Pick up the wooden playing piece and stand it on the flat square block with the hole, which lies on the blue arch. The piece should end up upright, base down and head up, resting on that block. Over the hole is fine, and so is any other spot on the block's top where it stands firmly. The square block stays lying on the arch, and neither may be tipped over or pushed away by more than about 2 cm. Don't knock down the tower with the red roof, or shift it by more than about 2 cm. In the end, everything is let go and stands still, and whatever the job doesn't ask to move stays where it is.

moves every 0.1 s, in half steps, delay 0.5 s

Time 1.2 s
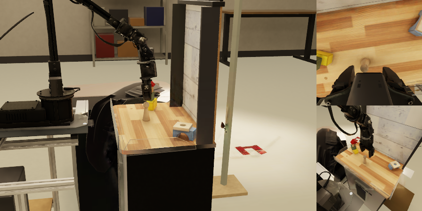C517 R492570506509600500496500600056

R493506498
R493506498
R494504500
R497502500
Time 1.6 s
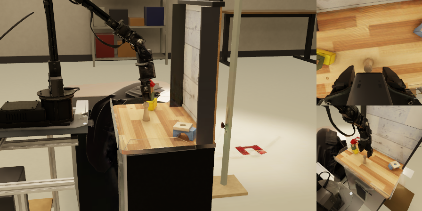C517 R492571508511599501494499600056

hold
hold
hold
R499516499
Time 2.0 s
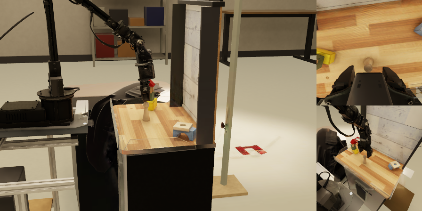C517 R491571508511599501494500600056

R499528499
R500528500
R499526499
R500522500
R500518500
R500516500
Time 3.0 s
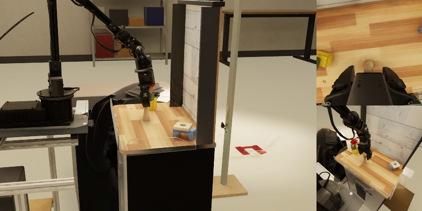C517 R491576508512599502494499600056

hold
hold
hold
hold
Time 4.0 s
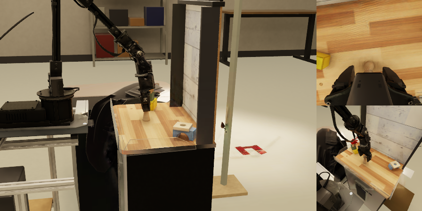C517 R491579508512599502494499600056

R500500500500500500470
R500500500500500500489
R500500500500500500494
R500500500500500500494
R500500500500500500494
R503474494500500500504
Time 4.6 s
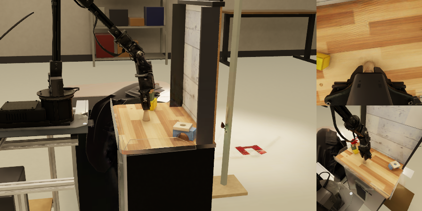C517 R491579508512599502495499600018

R509446489
R528434460
R552428436503500494500
R552450427502506496500
R547470432500506497500
R542480437
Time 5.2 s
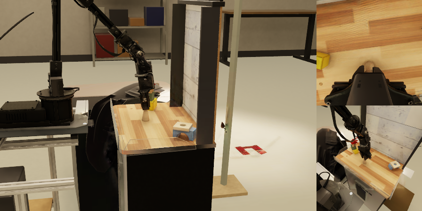C517 R490579508509600500495500600018

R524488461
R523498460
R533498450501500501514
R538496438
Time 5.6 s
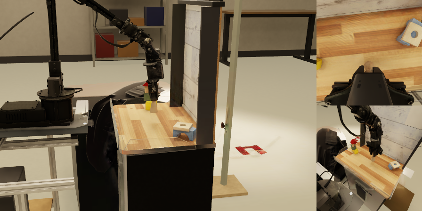C517 R499568496511599500492501600018

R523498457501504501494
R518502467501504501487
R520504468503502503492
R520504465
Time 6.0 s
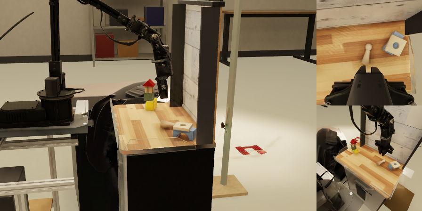C517 R507565486513599500492501600018

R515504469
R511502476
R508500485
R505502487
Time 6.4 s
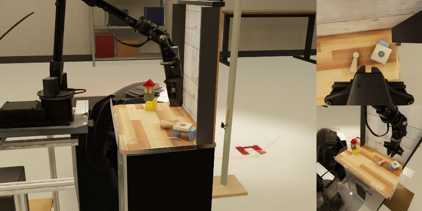C517 R511565479513599500493501600013

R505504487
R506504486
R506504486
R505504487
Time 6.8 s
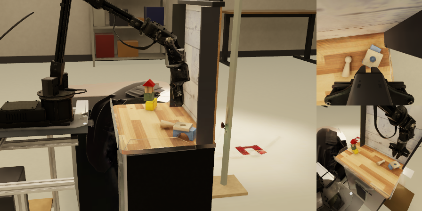C517 R515566474513599500494501600013

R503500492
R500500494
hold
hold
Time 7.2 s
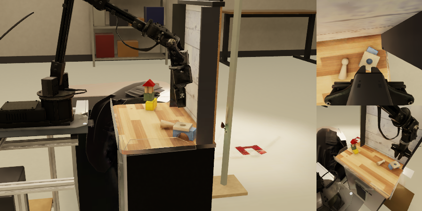C517 R516566472512599500494501600013

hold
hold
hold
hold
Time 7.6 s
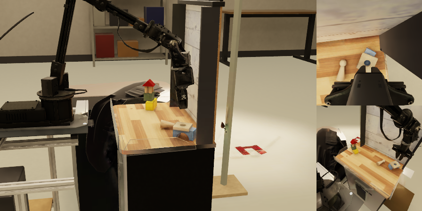C517 R517567471512599500494501600013

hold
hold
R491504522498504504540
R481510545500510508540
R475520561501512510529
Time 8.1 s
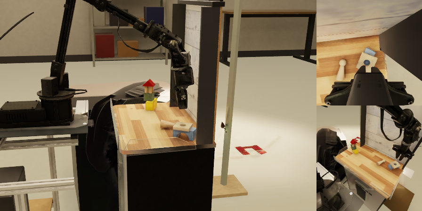C517 R517567471512599500494500600013

R473526563500510508510
R478526553498508507500
R484524542498506507500
R490522531498506504500
R491520522497506503500
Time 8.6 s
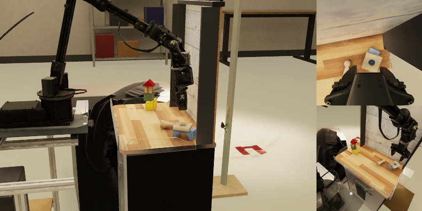C517 R515569477508600502502498600053

R491520519
R494516517499502501500
R495512513
R497512508499502501500
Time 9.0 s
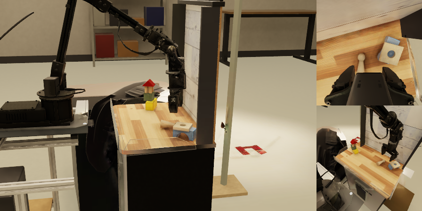C517 R512573485503600503508497600055

R497512508499504501500
R495514510
R497514511500502500500
R497510508
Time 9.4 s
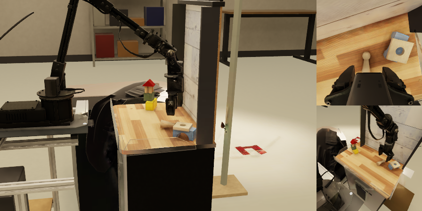C517 R510576489500600502511498599055

R498506504
hold
hold
hold
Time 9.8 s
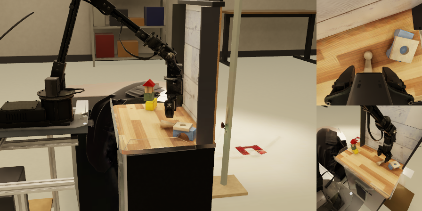C517 R510578490499600502513498599055

hold
hold
hold
hold
hold
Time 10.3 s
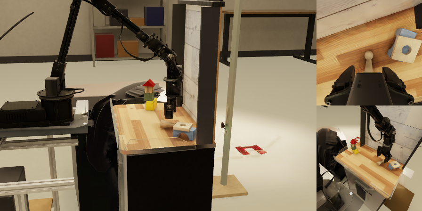C517 R510579491499600502513498599055

R500516500
R500526500
R496530498
R499524499
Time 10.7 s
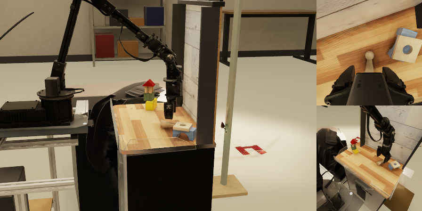C517 R509579491499600502513498599055

R499518499
R499516499
R499516499
R497516500
R499516499
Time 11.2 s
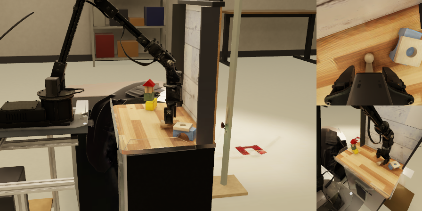C517 R510584491500600502513498599055

R500510500
R499504499
hold
hold
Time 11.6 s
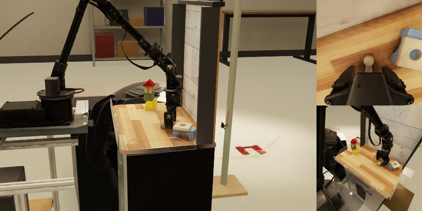C517 R510587491499600501513499599055

hold
R500500500499500501460
R500500500499500501460
R500500500500500500469
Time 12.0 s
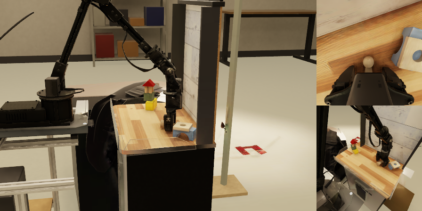C517 R509589491499600501513499599055

R500500500500500500488
R500500500500502500491
R500500500500500500491
R500502500500500500491
R500494500
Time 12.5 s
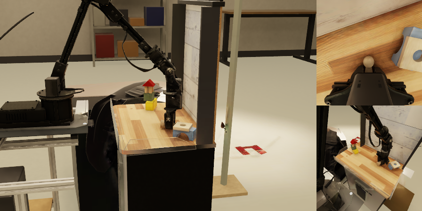C517 R509589491499600501513499599019

R500488500
R501478499491508490490
R503472497480516481490
R501472499477516478490
R507468502478514474490
R507466499477514472490
R507468502478516474490
R507468502477514475490
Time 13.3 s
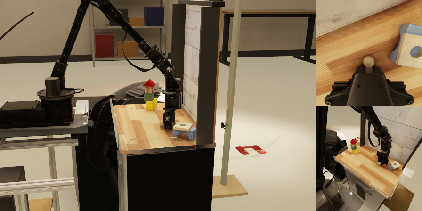C517 R509588490500600496520504598019

R506468497477514475490
R504470496478514476490
R503470492477516478490
R505472490475516476490
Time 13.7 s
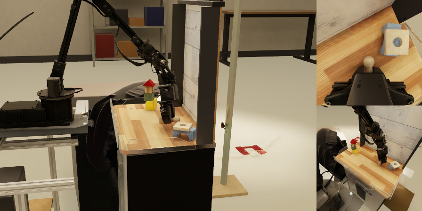C517 R509584489514596477535517592019

R506472489475516476490
R508474488477516478490
R509478486477518478490
R509482483475518476490
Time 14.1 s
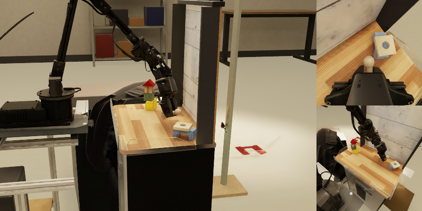C517 R511579488526587459550524583019

R509486483477516478490
R509490481475518479490
R512490481475518479490
R512492481475518479490
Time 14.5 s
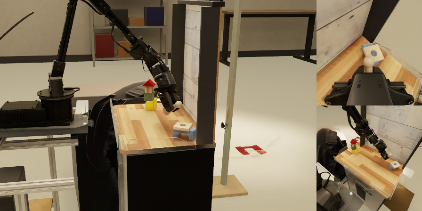C517 R512573484533573441566527570019

R511494479475518479490
R511498479475518479490
R512500478477518478490
R511502479478518479490
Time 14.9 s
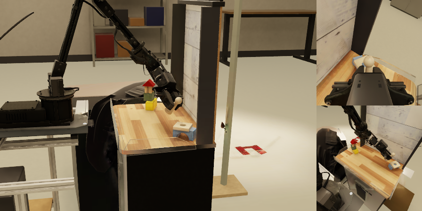C517 R513571480533556424579527555019

R508502479481516482490
R508502482483512488490
R506502483484514485490
R505504485481516482490
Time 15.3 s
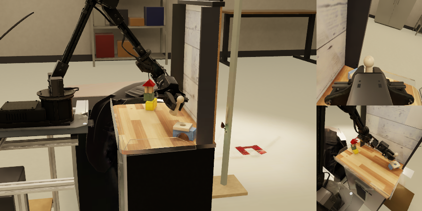C517 R515570476530536412589522539019

R505506487484512485490
R503506489482514484490
R502502490478520479490
R503504494486512488490
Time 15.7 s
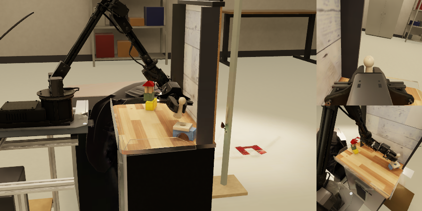C517 R517570472523521405595515527019

R502502496496502498490
R502496496
R500496497
R500496497
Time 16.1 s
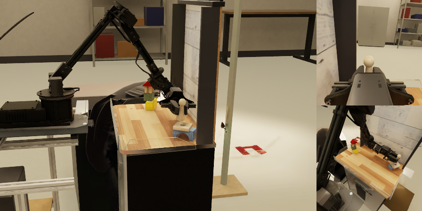C517 R518571470512503401599503513019

R500496497
R500496497
hold
hold
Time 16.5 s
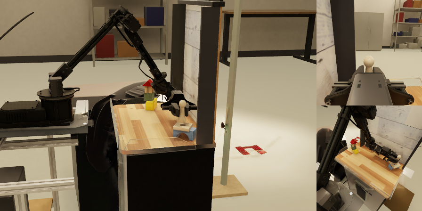C517 R518571470512501401599503512019

hold
R503506500
R506510500
R508512500
R507512502
R504514502
R500514500
R500510500
R500506500
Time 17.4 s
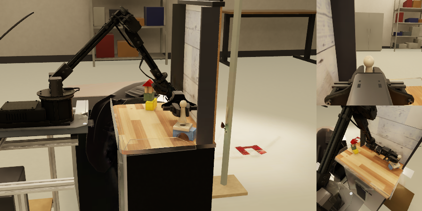C517 R519572470511501401599503512019

R501504501
hold
hold
hold
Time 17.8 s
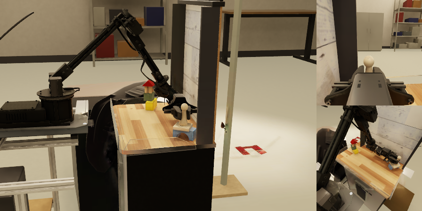C517 R519574470511501401599503511019

hold
R500502500500502500538
R500502500500502500538
R499500501500500500526
R500498500500500500507
R495490518
R492484532
